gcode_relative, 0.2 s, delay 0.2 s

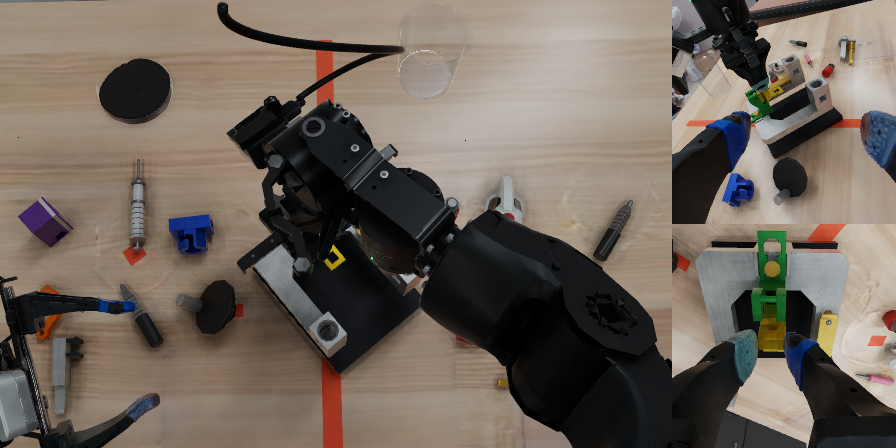R 342 3 115, 1 2 -100, 61 -80 -1, 18. L 223 148 197, 27 -95 -16, -93 -21 -30, 69. Camera 129 -4 816, 30 -1 -95, -4 -100 0

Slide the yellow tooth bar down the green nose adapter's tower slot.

T1 G91 G1 X0.8 Y0.1 Z2.6 A-0.3 B0.0 C-0.1 S0.0
T2 G91 G1 X0.0 Y0.0 Z0.0 A0.0 B0.0 C0.0 S70.0
